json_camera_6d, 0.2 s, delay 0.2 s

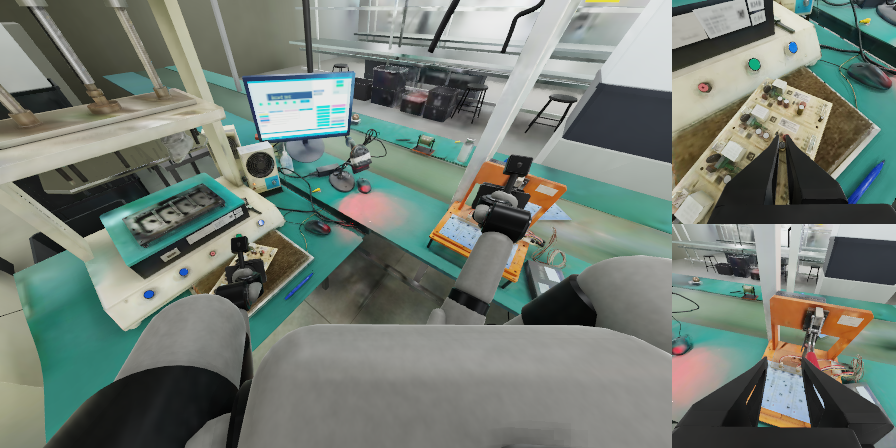R 440 -86 591, 46 -36 81, 88 30 -36, 42. L -270 135 685, -19 -10 98, 97 -16 18, 8. Base. Camera 640, 0 -70 -72
{"right": {"position": [0.440, -0.086, 0.591], "rotation": [0.116, -0.883, -0.455, 0.880, 0.304, -0.364], "gripper": 0.042}, "left": {"position": [-0.270, 0.135, 0.685], "rotation": [-0.138, -0.982, -0.129, 0.972, -0.160, 0.175], "gripper": 0.008}, "base": [0.000, 0.000, 0.000]}

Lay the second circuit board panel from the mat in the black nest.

{"right": {"position": [0.414, -0.096, 0.601], "rotation": [0.010, -0.901, -0.433, 0.934, 0.164, -0.319], "gripper": 0.042}, "left": {"position": [-0.266, 0.097, 0.660], "rotation": [-0.055, -0.991, -0.123, 0.995, -0.065, 0.080], "gripper": 0.000}, "base": [0.000, 0.000, 0.000]}
